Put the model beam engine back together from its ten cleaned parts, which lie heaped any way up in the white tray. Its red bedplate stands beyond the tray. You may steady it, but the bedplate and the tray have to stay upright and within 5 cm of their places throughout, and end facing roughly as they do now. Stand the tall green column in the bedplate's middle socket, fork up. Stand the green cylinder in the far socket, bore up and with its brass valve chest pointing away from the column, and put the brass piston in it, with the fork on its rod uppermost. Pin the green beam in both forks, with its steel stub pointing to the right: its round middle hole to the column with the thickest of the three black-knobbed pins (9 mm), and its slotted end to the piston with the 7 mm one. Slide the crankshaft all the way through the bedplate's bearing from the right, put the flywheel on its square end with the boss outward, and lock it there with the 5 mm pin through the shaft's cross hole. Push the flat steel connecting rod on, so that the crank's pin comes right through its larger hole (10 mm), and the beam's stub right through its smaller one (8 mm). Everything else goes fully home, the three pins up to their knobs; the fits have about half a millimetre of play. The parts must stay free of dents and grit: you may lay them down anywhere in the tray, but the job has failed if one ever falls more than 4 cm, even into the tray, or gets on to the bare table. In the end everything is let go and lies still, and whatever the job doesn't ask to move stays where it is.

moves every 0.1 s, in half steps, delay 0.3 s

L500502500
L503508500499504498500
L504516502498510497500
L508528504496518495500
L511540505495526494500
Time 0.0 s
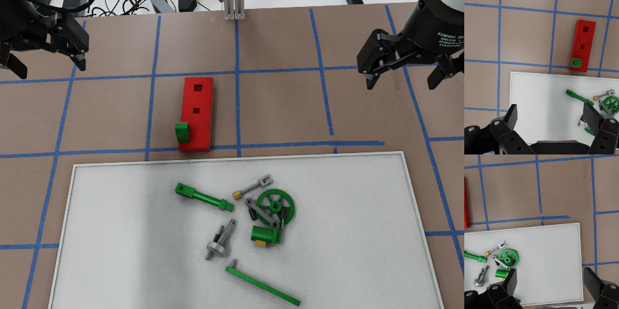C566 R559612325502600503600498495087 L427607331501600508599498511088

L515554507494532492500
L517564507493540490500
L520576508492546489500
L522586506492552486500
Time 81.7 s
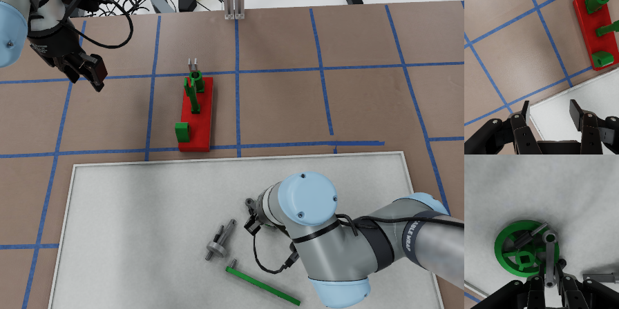C566 R508693298482597519432502427018 L420644353499600500592501460057

R499504498
hold
hold
hold
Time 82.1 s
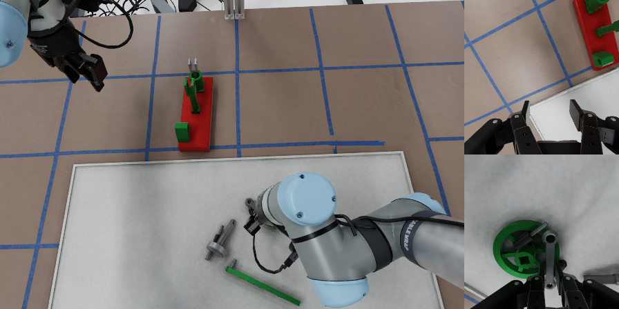C566 R508694298482597519432502427018 L420644353499600500592501460057

hold
R500500500500500500482
R500500500500500500482
R500500500500500500482
hold
R500500500500500500490
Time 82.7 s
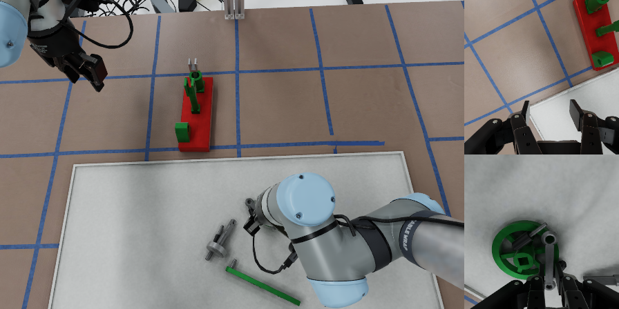C566 R508694298483597519432502427018 L420644353499600500592501460057

R500500500500500500490
R500500500500500500490
hold
hold
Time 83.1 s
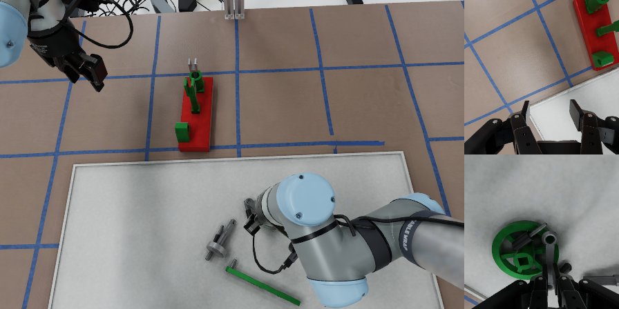C566 R508694298483597519432502427010 L420644353499600500592501460057

hold
hold
R500488500
R501478502
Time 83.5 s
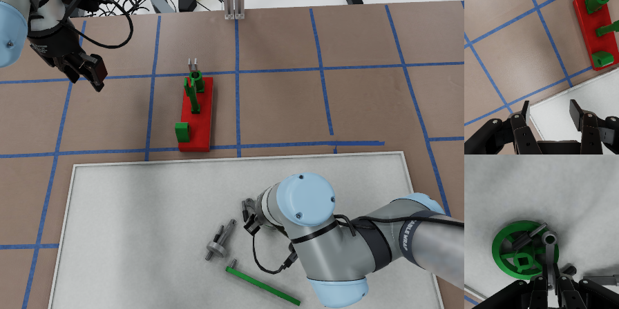C566 R508694298483597519432502427010 L420644353499600500592501460057

R507452503500502500490
R513428508500504500490
R538402519501514502490
R561384530501522502490
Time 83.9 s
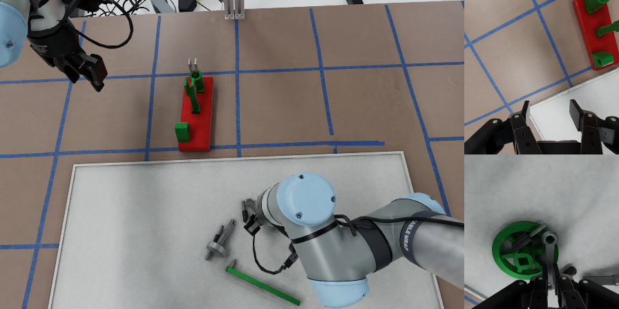C566 R508693298483597519432502427010 L420644353499600500592501460057

R556406526501520502490
R542432521501516502490
R525460511500510500490
R513478508
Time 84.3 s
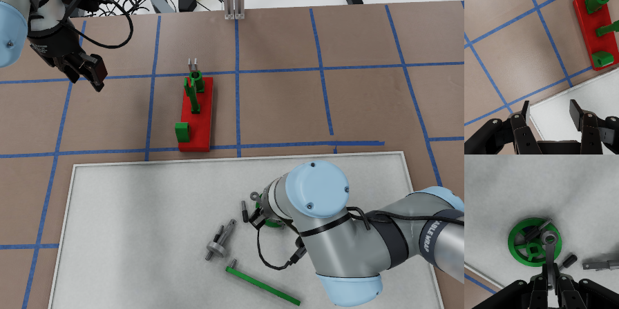C566 R514680300484597520427502432010 L420644353499600500592501460057

R506488505
R502492503
R502496503
hold
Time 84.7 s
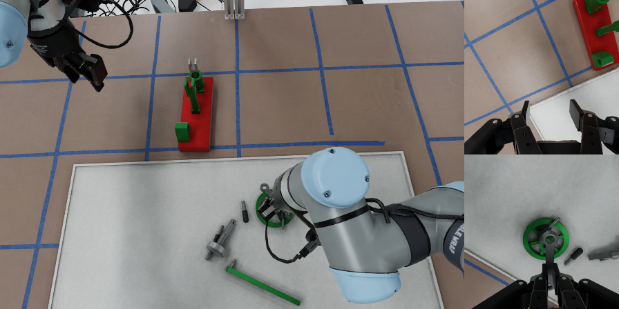C566 R516677301484597520425502434010 L420644353499600500592501460057

hold
hold
hold
hold
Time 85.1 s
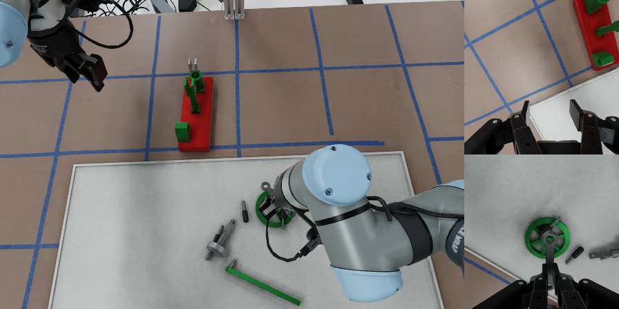C566 R516676302484597520424502434010 L420644353499600500592501460057

R532522521500510500490
R611566558498538501490
R691608584498564501490
R676598573498560501490
R674592560498558501490
R619562535498540501490
R577540518498526501490
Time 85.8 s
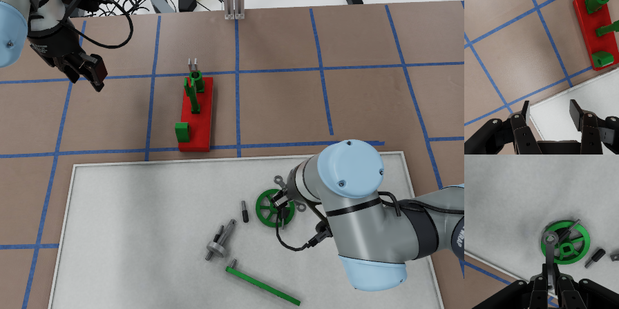C566 R533685310488597523413501450010 L420644353499600500592501460057

R542524507498514501490
R521512502500508500490
R509506499
R503504498
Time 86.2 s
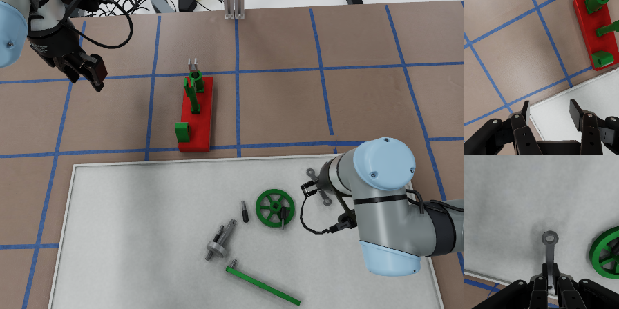C566 R544691314491597524408501462010 L420644353499600500592501460057

R500502497
R500502497
hold
hold
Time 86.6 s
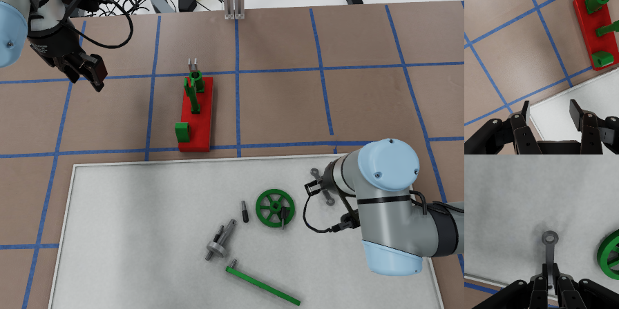C566 R545692314491597524407501464010 L420644353499600500592501460057

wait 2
R498502501
R498506501
R498510501
R498512501
R500512500
R500512500
R500510500
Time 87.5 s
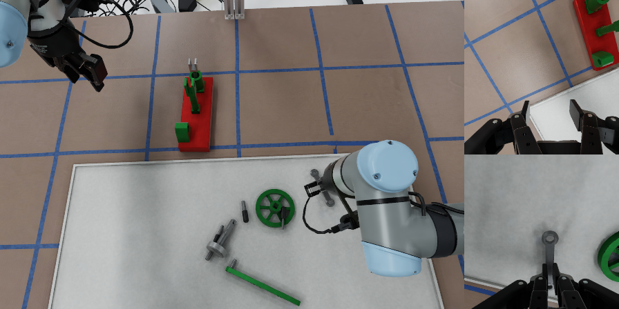C566 R545693314491597524407501463010 L420644353499600500592501460057

R500510500
R500508500
R500508500
R500508500
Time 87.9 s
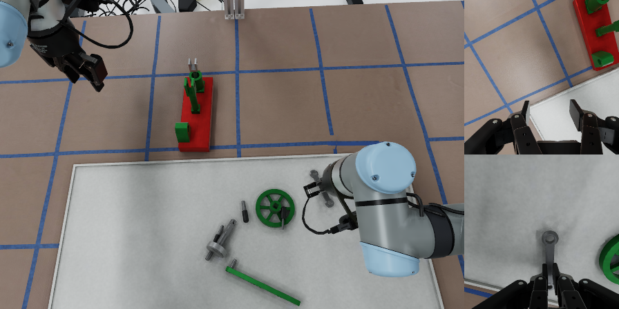C566 R545694314491597524407501463010 L420644353499600500592501460057

R500508500
R500508500
R500508500
R500508500
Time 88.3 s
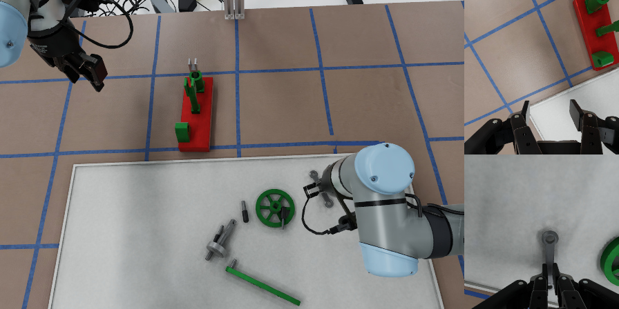C566 R545695314491597524407501463010 L420644353499600500592501460057

R500508500
R500508500
R500506500
hold
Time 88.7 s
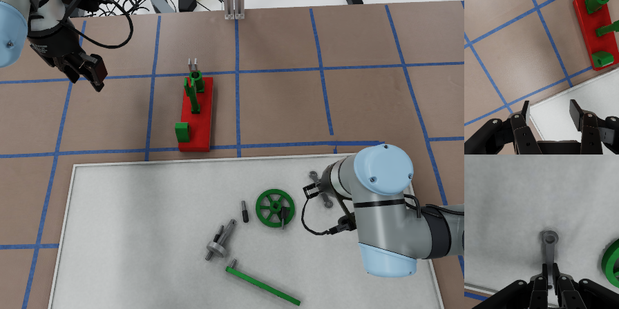C566 R545696314491597524407501463010 L420644353499600500592501460057

hold
hold
hold
hold
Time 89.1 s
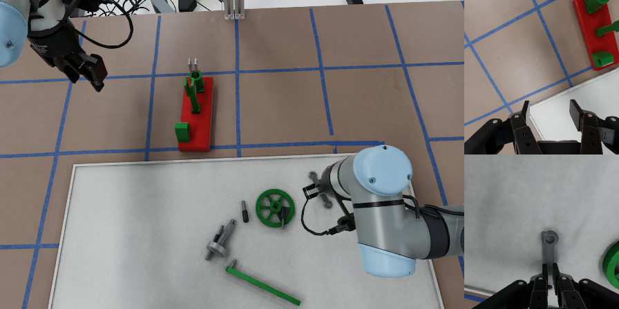C566 R545697314491597524407501463010 L420644353499600500592501460057

R501500502500500500514
R501498502499500498512
R501498502500500500512
R500498500500500500512
R500498500500500500509
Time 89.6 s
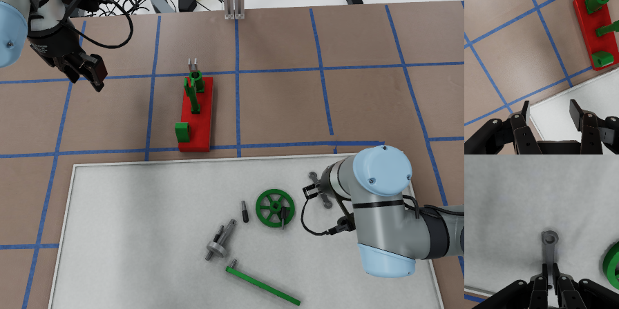C566 R545697314491597524407501463010 L420644353499600500592501460057

hold
hold
hold
hold
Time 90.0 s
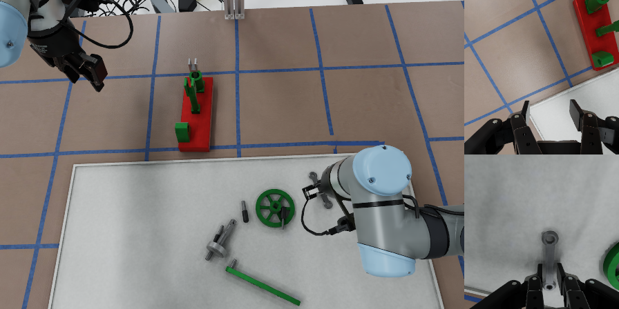C566 R545697314492597524407501463022 L420644353499600500592501460057

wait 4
R500488497
R502476496
R503436490
R505398486
R505408489
R504430492
R504458495
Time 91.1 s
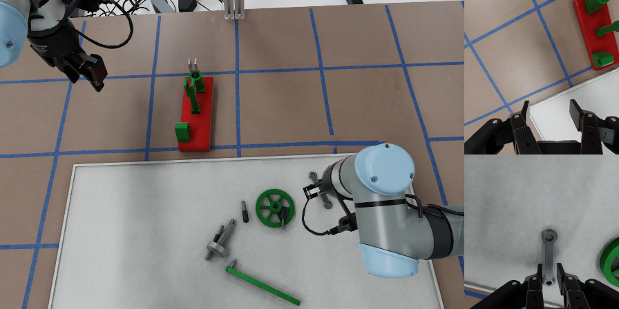C566 R545692313492597524407501463022 L420644353499600500592501460057

R502478496
R502490499
hold
hold
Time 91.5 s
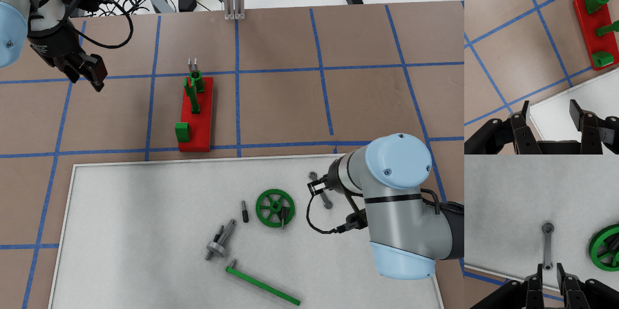C566 R546683312492597524407501463022 L420644353499600500592501460057

hold
R500504500
R500504500
hold
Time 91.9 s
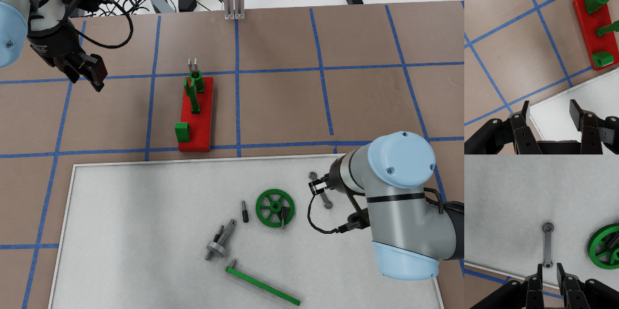C566 R546683312492597524407501463022 L420644353499600500592501460057

hold
hold
hold
hold
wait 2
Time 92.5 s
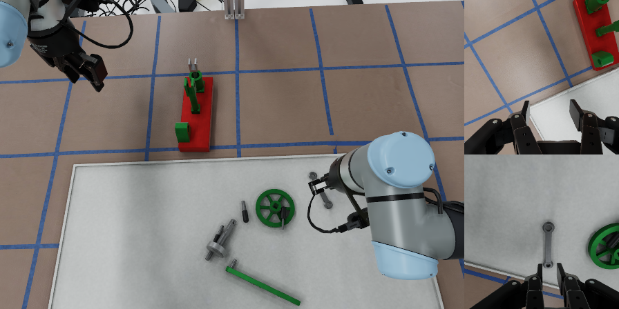C566 R546683312492597524407501464022 L420644353499600500592501460057

hold
R492486496500504500500
R486474491500508500500
R473442480500520500500
R460416472500528500500
R451394463500536503500
R445380458500542503500
R457404467500534503500
R469432478501524502500
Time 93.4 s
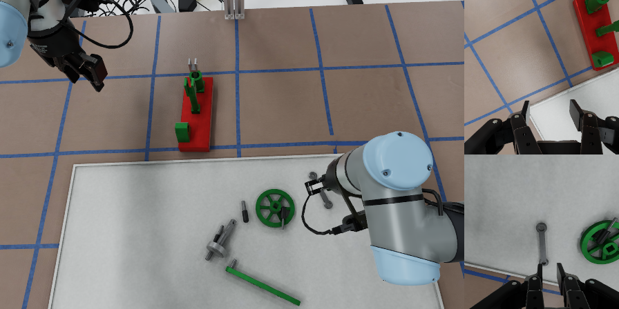C566 R542676309494597524404501472022 L420644353499600500592501460057

R483460487500514500500
R491478494500506500500
R496488498
R498492501
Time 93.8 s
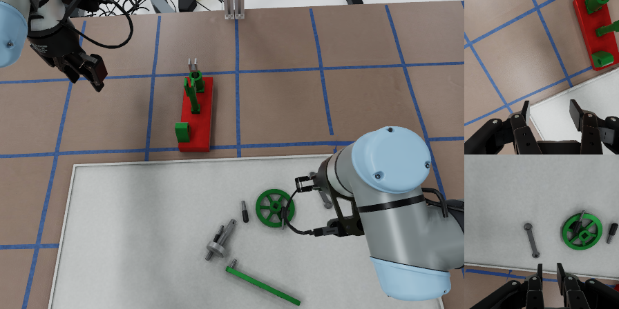C566 R537666305496597525401500485022 L420644353499600500592501460057

R500496503
hold
hold
hold
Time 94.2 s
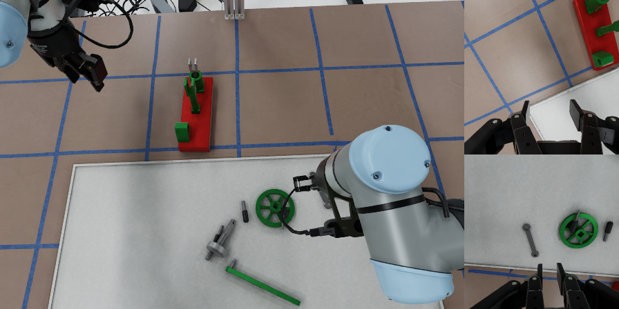C566 R537664305496597524401500486022 L420644353499600500592501460057

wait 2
R499504498500506500500
R496506498498512501500
R495508496497520502500
R491512494495526504500
R488514494495534506500
R487516492493542507500
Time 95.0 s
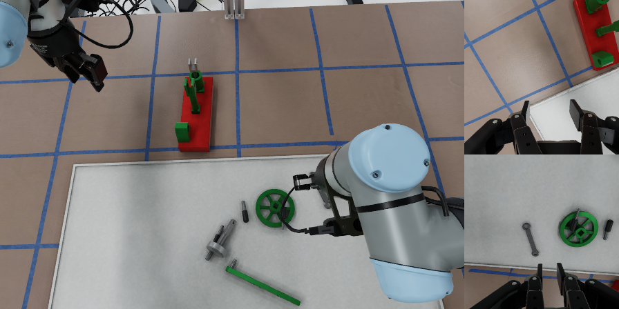C566 R537665305497597525401499489022 L420644353499600500592501460057

R483518490490548507500
R482522488490556507500
R479524488490560507500
R479526488490566507500
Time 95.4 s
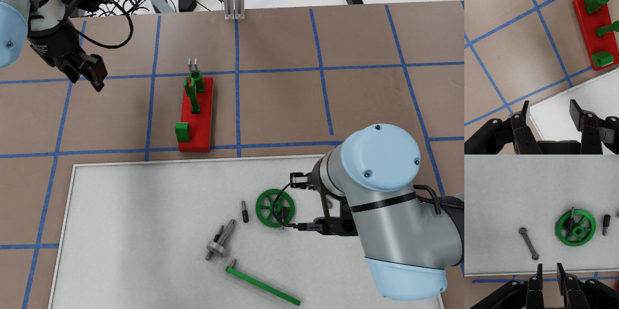C566 R535666304498597523400497503022 L420644353499600500592501460057

R478528486489570505500
R477528485489574505500
R476530483489578505500
R476530483491580504500
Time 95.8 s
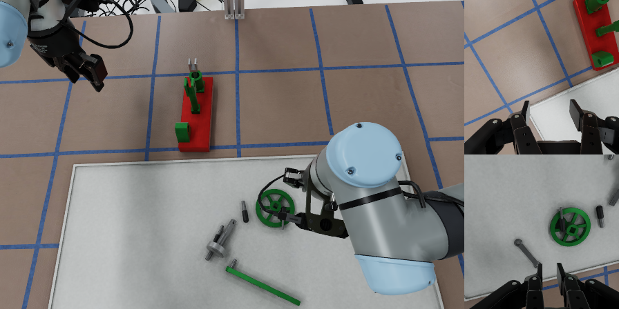C566 R533669303500598519404494529022 L420644353499600500592501460057

R476532480491582501500
R476532480491584501500
R476532480493584500500
R476532480493582497500
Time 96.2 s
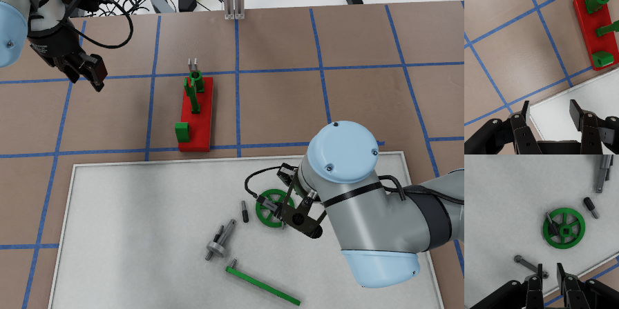C566 R530673301504599513422495562022 L420644353499600500592501460057

R476532480495582496500
R478530479496578495500
R478530479498576494500
R480528480498574494500
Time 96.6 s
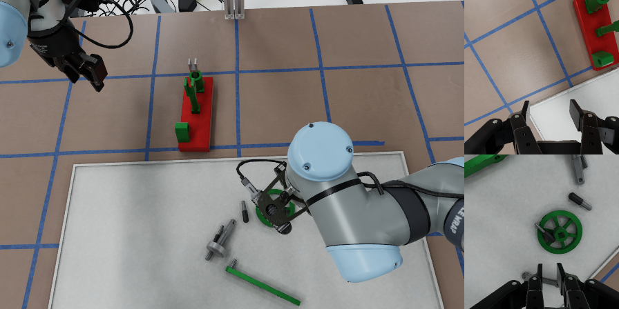C566 R527677299507599509444497583022 L420644353499600500592501460057

R482526481498570494500
R482524481501564494500
R483522483501558494500
R486520483501552494500
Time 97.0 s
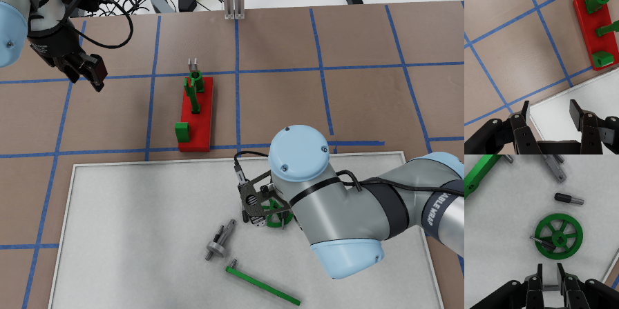C566 R525680297512599505473498596022 L420644353499600500592501460057

R488518487501546494500
R491516487501540494500
R493512490501532494500
R494508492502522496500
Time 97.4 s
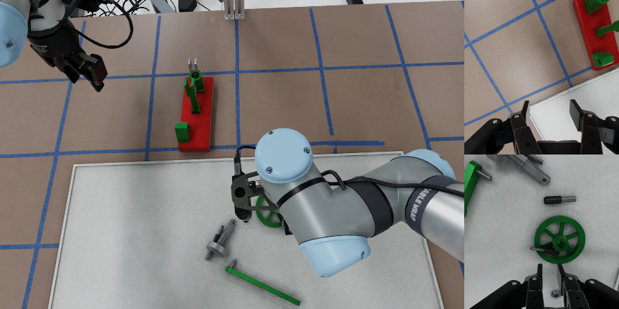C566 R523683295515599502499498600022 L420644353499600500592501460057

R495506494500514497500
R498504497500508497500
hold
hold
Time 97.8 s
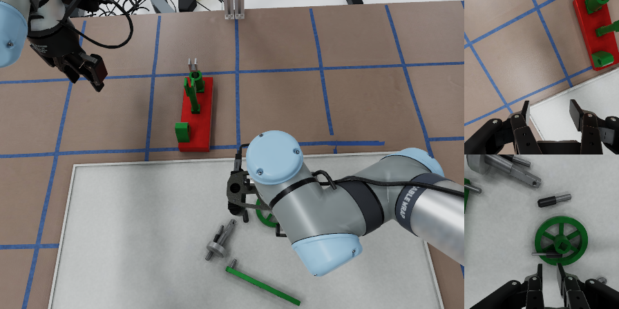C566 R522684294517599501509498600022 L420644353499600500592501460057

hold
hold
hold
hold
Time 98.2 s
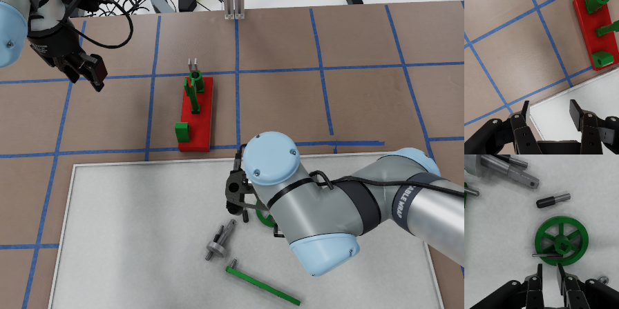C566 R522685294518598500511498599022 L420644353499600500592501460057

hold
R502508499501500502539
R503516500501500502539
R504522499501498502539
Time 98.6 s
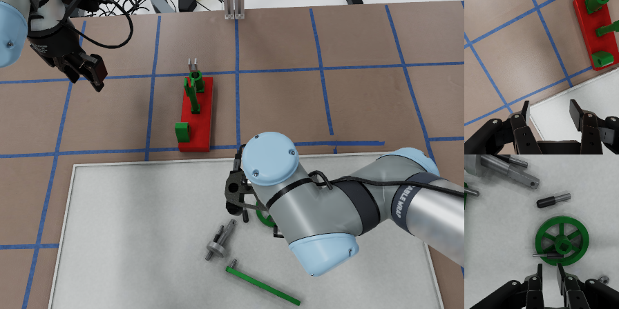C566 R522685294518598500511498599022 L420644353499600500592501460057

R506528498498498501539
R507528500498498501528
R506526498498500501512
R504524499
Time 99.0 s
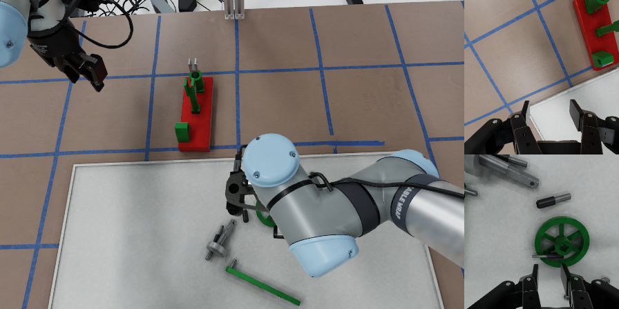C566 R522686294518598501510497599048 L420644353499600500592501460057

R504522499
R504520499
R504518499
R504518499
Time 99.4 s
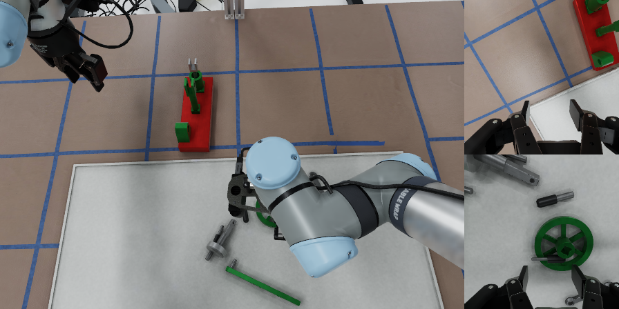C566 R523690294517599500510498599061 L420644353499600500592501460057

R504516499
R504516499
R504514499
R503512498
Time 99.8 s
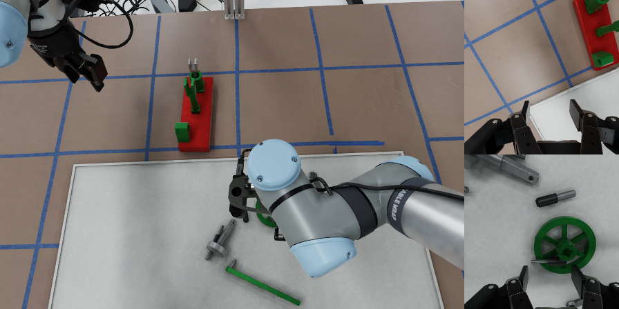C566 R523691294517599500510498599061 L420644353499600500592501460057

R503512498
R502510499
R502510499
R503510500
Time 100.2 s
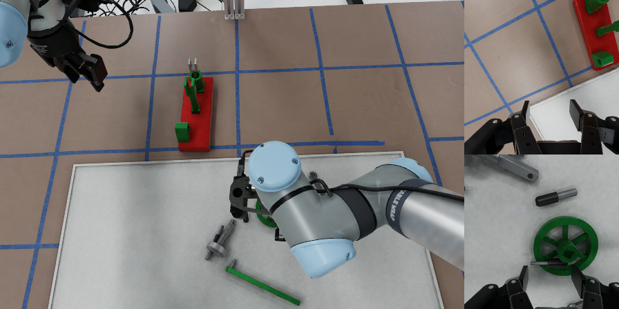C566 R523693294517599500510498599061 L420644353499600500592501460057

R503510500
R504510499
R503510498
R503510498
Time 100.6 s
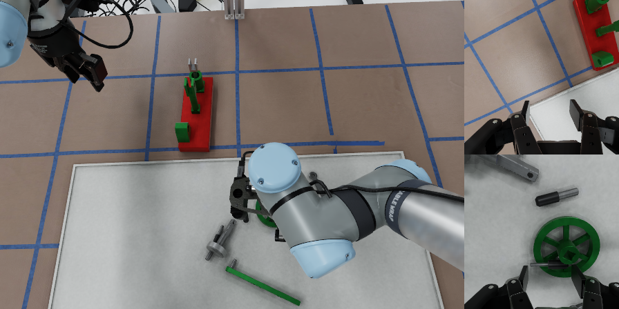C566 R523694294517599500510498599061 L420644353499600500592501460057

R503510498
R502510499
R502508499
R502506499
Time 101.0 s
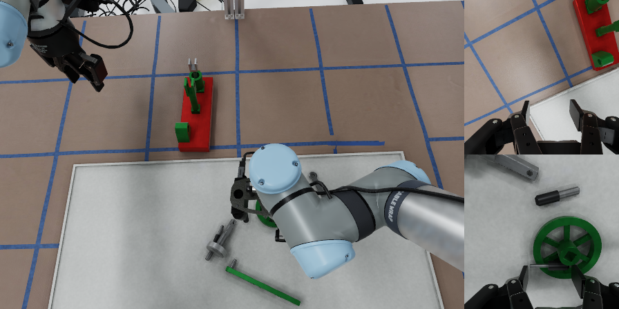C566 R523695294517599500510498599061 L420644353499600500592501460057

hold
hold
hold
hold
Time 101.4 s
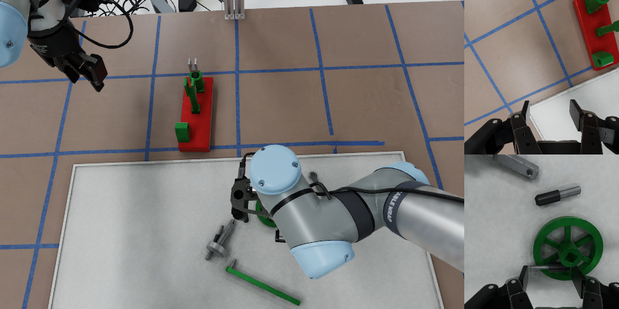C566 R524695294517599500510498599061 L420644353499600500592501460057

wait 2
R500498500500500500460
R500498500500500500460
R500498500500500500460
hold
R500498500500500500460
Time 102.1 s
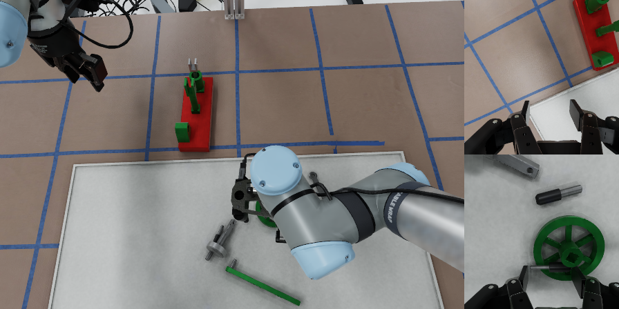C566 R524696294517599500510498599056 L420644353499600500592501460057

R500498500500500500460
R500498503500500500460
R500500503
hold
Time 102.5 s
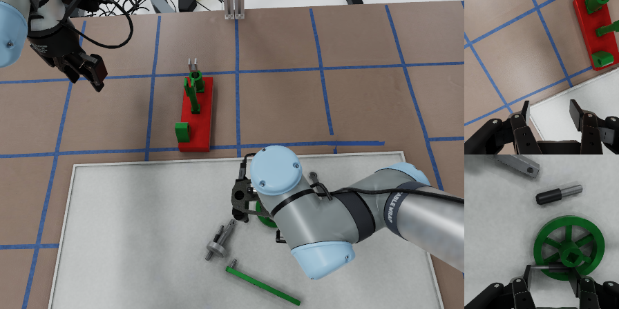C566 R524696294517599500510498599052 L420644353499600500592501460057

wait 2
R500494500
R500488500
R500472500
R500458500
R500462500
R499472498
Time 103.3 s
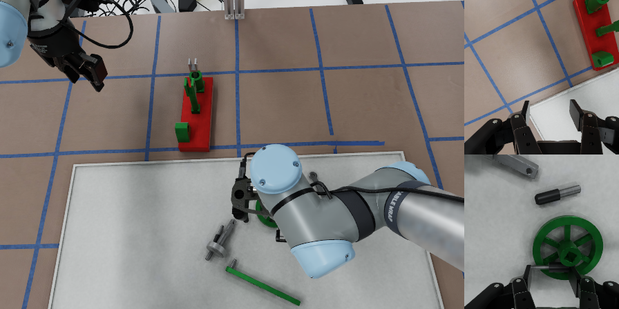C566 R524694294517599500510498599052 L420644353499600500592501460057

R499484498
R500492497
R499496498
R499496498
